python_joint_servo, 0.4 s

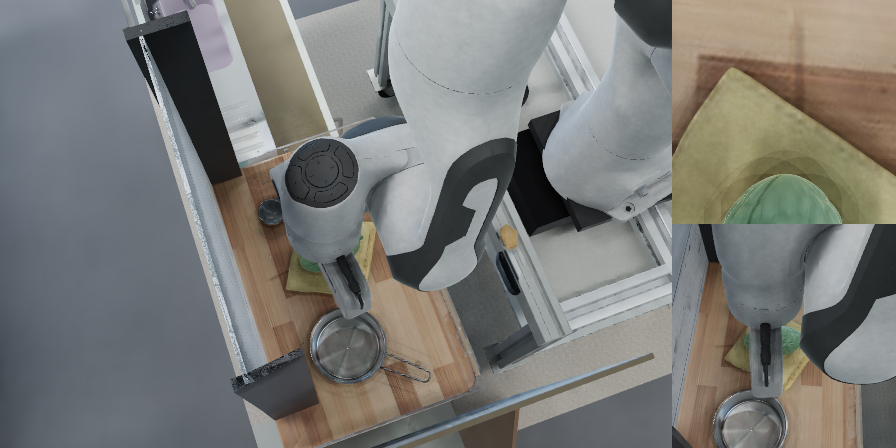R joints 0 19 1 -154 -1 174 40, 398 6 37, 1 0 -100, 10 -99 0, 65. Camera 467 253 980, -10 -28 -95, -94 33 0
arm.servo_j([0.000, 0.332, 0.012, -2.691, -0.011, 3.032, 0.703])
arm.gripper.move(0.065)

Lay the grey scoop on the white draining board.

arm.servo_j([-0.150, 0.135, -0.012, -2.734, -0.005, 2.870, 0.472])
arm.gripper.move(0.057)
